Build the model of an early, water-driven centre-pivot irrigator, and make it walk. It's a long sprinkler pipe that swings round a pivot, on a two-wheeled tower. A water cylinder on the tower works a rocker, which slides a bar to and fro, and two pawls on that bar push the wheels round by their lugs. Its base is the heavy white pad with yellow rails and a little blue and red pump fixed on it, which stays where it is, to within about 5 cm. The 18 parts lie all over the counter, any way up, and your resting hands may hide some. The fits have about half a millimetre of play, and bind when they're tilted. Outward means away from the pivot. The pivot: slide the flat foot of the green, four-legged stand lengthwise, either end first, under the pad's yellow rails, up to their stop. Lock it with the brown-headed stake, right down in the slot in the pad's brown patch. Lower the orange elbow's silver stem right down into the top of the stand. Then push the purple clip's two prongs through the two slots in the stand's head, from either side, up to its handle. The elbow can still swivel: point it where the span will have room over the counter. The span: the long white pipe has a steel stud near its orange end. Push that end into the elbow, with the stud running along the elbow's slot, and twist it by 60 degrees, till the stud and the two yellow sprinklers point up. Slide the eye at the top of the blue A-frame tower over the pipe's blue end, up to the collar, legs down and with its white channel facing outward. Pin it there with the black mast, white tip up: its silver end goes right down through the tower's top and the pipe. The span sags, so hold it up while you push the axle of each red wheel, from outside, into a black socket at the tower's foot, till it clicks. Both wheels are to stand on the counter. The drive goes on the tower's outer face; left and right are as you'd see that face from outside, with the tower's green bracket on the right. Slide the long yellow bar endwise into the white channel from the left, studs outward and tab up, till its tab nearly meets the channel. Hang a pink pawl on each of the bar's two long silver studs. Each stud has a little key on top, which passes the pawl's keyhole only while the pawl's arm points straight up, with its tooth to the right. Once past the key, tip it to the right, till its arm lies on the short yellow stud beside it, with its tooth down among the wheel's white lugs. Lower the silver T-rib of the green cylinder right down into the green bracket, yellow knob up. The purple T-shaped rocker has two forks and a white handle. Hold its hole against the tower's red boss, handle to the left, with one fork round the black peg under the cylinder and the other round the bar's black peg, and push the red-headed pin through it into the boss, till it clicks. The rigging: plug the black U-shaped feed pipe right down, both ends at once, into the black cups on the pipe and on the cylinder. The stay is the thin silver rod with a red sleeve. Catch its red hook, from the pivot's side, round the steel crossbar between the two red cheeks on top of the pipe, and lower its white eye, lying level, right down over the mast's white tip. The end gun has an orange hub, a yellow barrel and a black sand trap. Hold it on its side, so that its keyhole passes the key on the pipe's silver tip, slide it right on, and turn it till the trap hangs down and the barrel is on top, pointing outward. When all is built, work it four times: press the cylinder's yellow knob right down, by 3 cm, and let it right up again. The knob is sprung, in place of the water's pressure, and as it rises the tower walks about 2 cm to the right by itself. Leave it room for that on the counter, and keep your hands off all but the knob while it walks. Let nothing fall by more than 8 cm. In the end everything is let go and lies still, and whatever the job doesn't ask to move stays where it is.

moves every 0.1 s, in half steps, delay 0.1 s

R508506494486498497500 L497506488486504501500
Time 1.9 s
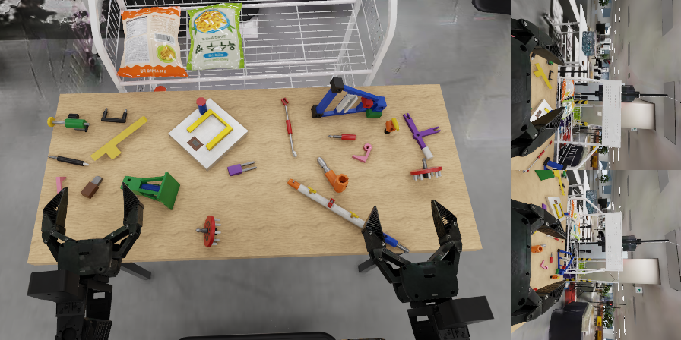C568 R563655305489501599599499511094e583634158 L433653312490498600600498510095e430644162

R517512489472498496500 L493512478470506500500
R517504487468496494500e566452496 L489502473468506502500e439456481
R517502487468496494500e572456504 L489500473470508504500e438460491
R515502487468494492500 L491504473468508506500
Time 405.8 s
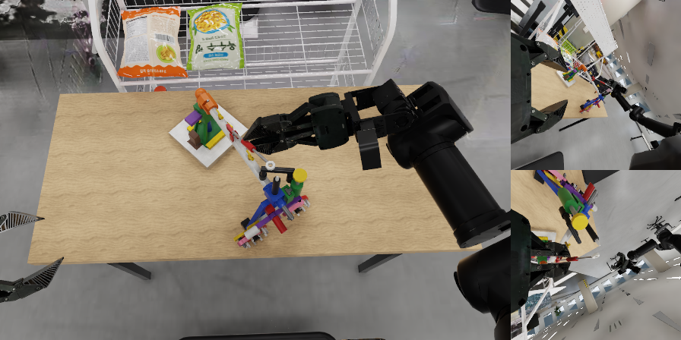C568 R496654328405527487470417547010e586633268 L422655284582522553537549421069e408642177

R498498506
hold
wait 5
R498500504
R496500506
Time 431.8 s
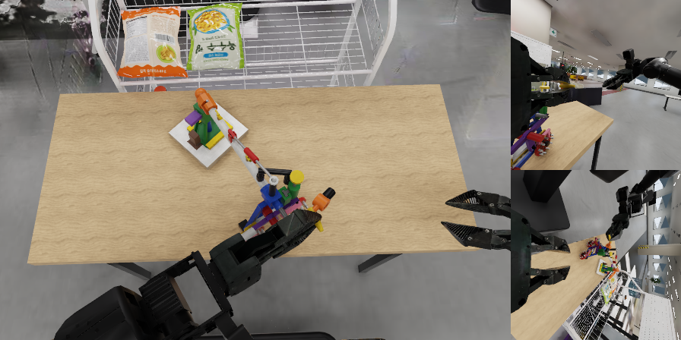C568 R579652293422554533536494593030e614636190 L526648290585509553501598482008e396639215

R533526480491502514500e505486482 L476562455514516501493
R523518487496502508500e511480487 L486542471510510501493
R514510495 L483544483506512500493
L481546481508516496493
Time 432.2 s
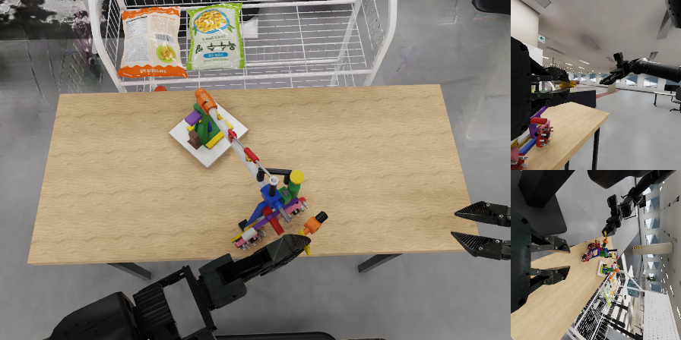C568 R583656290419550532537500593030e614635187 L523656282590503544501600492008e391635214

L477554489508512500493
L485542489508512500493
Re512484499 L490524495504508500493
Re512484497 L489516509502504500493
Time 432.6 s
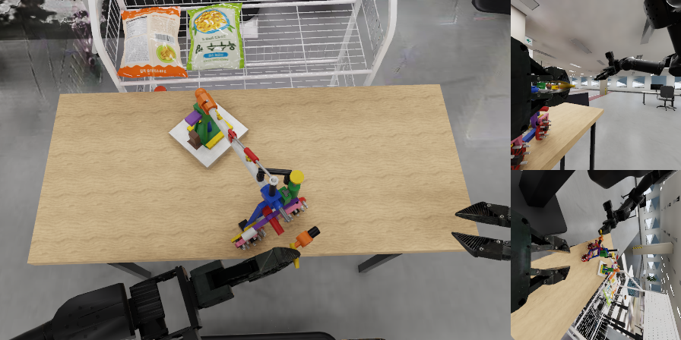C568 R583656290419550532537500593030e615634187 L519664280593500536501600497008e391634215

L491510514
L491510518502502498493
L493504514
L493504514502502500493
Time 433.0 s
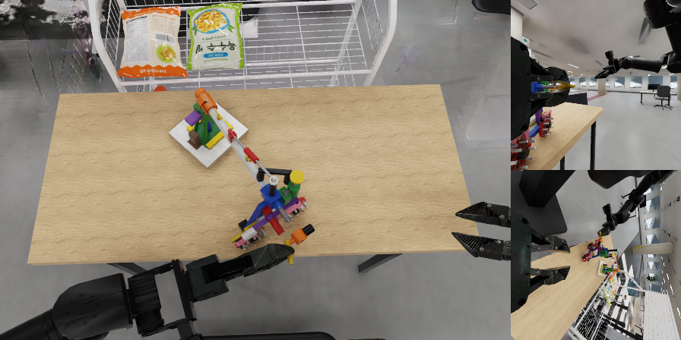C568 R583656290419550532537500593030e616632186 L517667282594499534502600498008e391634217

L493504512
Re508490500 L493504514504502498493
Re508488500 L495504512
L498502508
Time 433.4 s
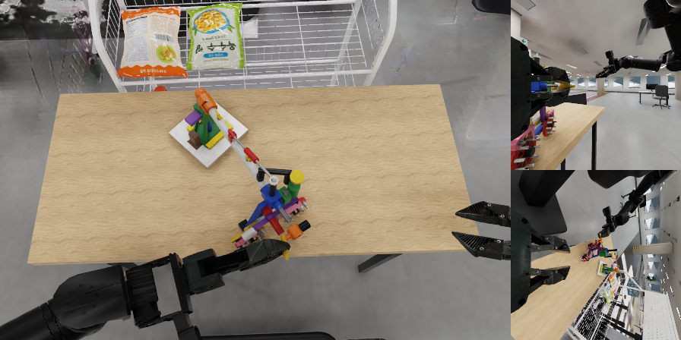C568 R583656290419550532537500593030e616631186 L516668284595498532502600499008e391634219

hold
L502496500
L502496500
L502496500
L502496500
L502496500
L502496500
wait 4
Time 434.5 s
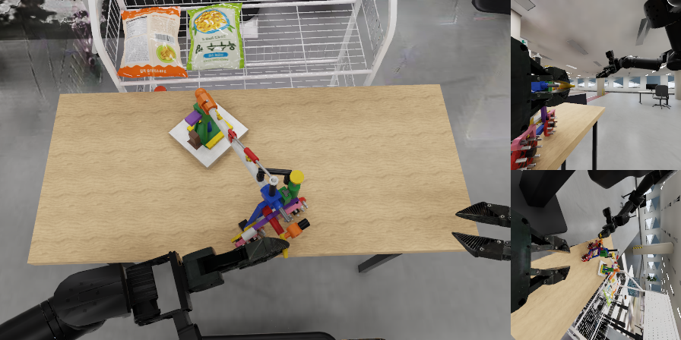C568 R583656290420550532537500593030e617631186 L516668284595498532502600500008e391634219

L500498504500498504493
L500496508498496508493
L496498506
L494500504
L494504506
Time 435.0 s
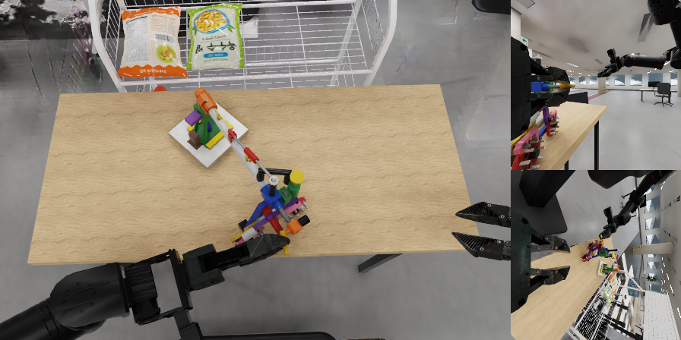C568 R583656290420550532537500593030e617631186 L516667286594501534499600499008e391633219

L494504508
L494504508
L494504508
L492504508
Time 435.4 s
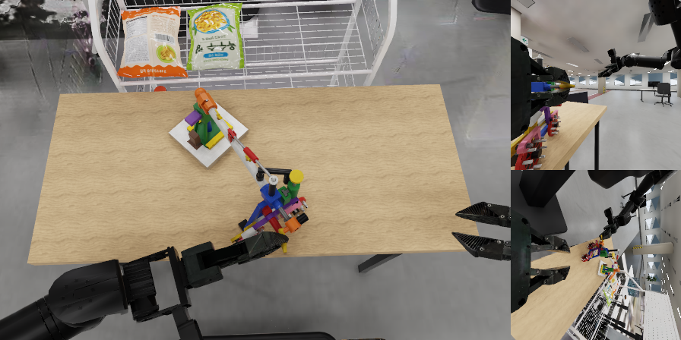C568 R583656290420550532537500593030e617631186 L515667287594501533499600499008e391633219

L491504510
L491504512
L489504515
L487504519
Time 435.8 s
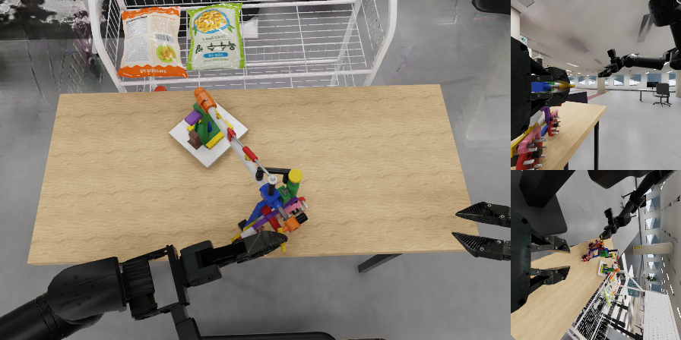C568 R583656290420550532537500593030e617631186 L515667287595501532500600499008e391633220

L500500500500500500493
hold
hold
hold
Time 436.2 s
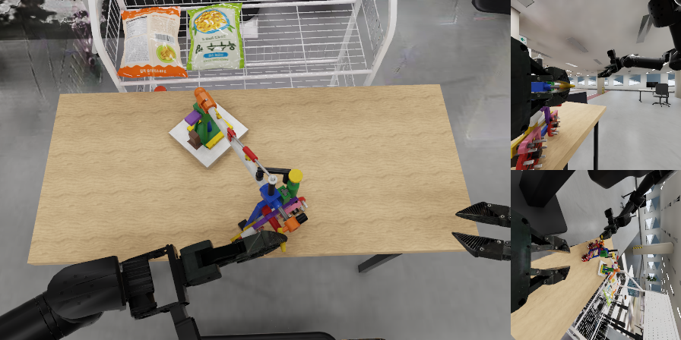C568 R583656290420550532537500593030e617631186 L515667287595500532500600499008e391633220

hold
L500502500
L500502498
L502502496
L502502494
L502500494
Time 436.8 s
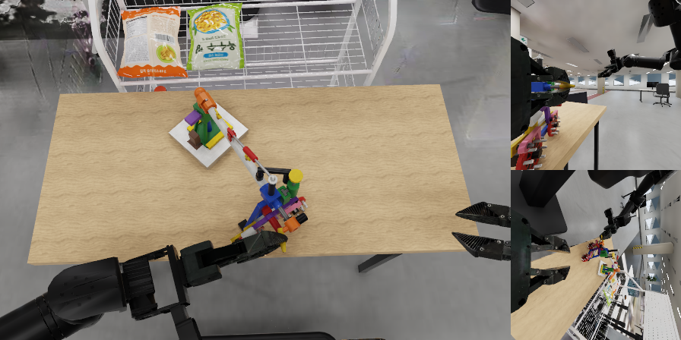C568 R583656290420550532537500593030e617631186 L515667287595501533500600499008e391633220

L502500496
hold
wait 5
L500506494500502498493
L500510492502502494493
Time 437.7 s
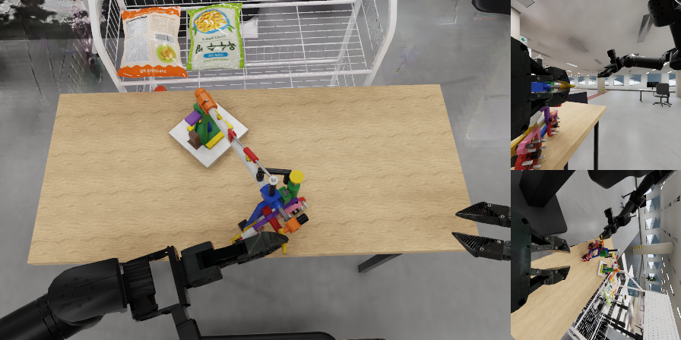C568 R583656290420550532537500593030e617631186 L515667286595501533500600499008e391633220

L498510496
L498508500
hold
L498502504
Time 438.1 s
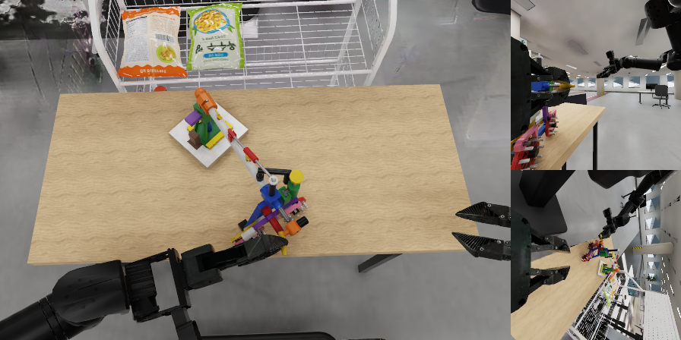C568 R583656290420550532537500593030e617631186 L515668285595498532502600500008e391634219

L498500504
L498500504
L498500504
L498500506
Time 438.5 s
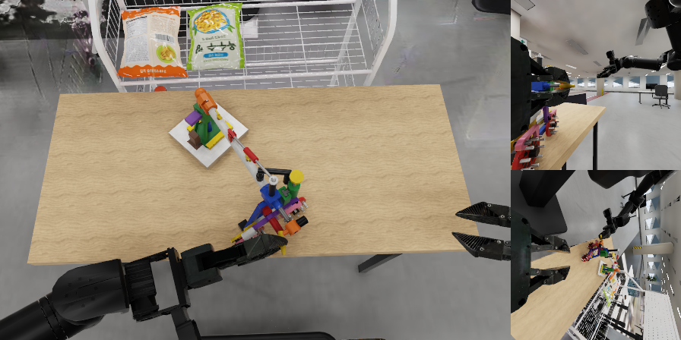C568 R583656290420550532537500593030e617631186 L515668286595498532502600500008e391634220

L498500504
L498500504
L496500506
L496500506
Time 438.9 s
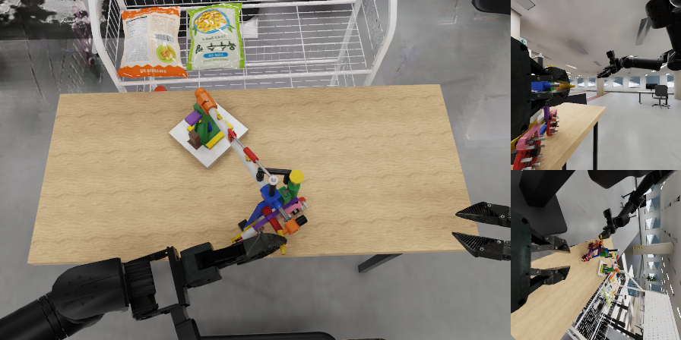C568 R583656290420550532537500593030e617631186 L514668286595498532502600500008e392634220

L498500506
L498500506
L496500506
L496500506
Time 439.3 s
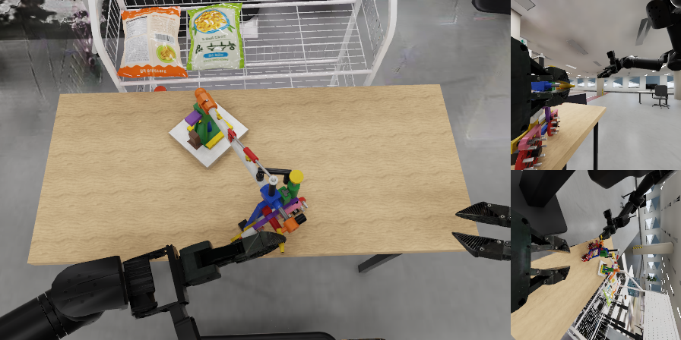C568 R583656290420550532537500593030e617631186 L514668287595498531502600500008e392634220

L496500506
L496500508
L493500510
L493500510
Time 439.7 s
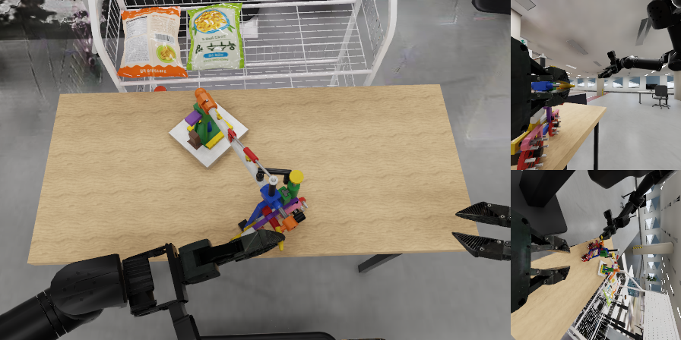C568 R583656290420550532537500593030e617631186 L514668288595498531502600500008e392634221

L491502510
L491500512
L491500514
L491502514
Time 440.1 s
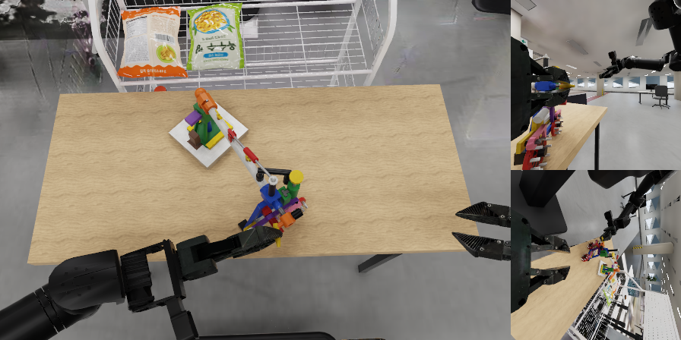C568 R583656290420550532537500593030e617631186 L513668289595498531502600500008e391633221

L491502512
L493500512
L493500510
L495502510
